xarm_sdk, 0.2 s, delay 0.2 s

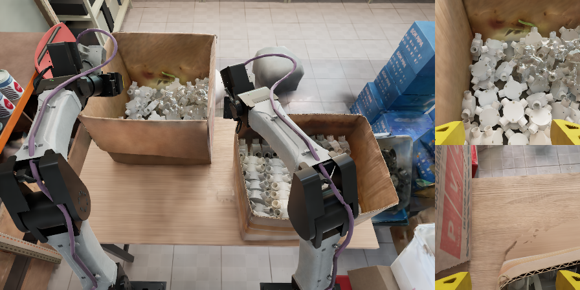R 496 -81 386, 63 -8 -77, -7 -100 4, 51. L 550 322 444, 78 -4 -62, -3 -100 4, 52. Camera -15 -10 993, 53 0 -85, 1 -100 0
right.set_servo_cartesian([496.1, -81.5, 386.4, 176.8, -39.2, -1.8])
right.set_gripper_position(462)
left.set_servo_cartesian([550.3, 321.5, 444.4, 176.6, -51.3, 1.2])
left.set_gripper_position(469)

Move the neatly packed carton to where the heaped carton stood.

right.set_servo_cartesian([439.1, -211.7, 399.9, 181.7, -29.6, -1.5])
right.set_gripper_position(471)
left.set_servo_cartesian([462.4, 198.7, 403.7, 179.1, -31.8, 2.9])
left.set_gripper_position(472)
